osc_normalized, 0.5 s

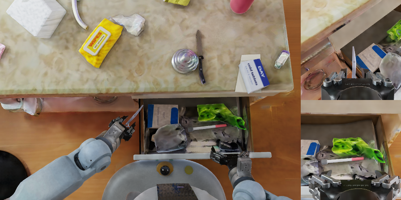R 224 -250 263, 57 0 -82, 0 -100 0, 104. L 328 128 313, 47 -31 -82, -65 -76 -9, 35. Camera 171 54 1426, 21 0 -98, -2 -100 0

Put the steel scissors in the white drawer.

[0.000, 0.000, 0.000, 0.000, 0.000, 0.000, -1.00, 0.018, -0.325, -0.197, 0.055, -0.012, 0.002, 1.00]
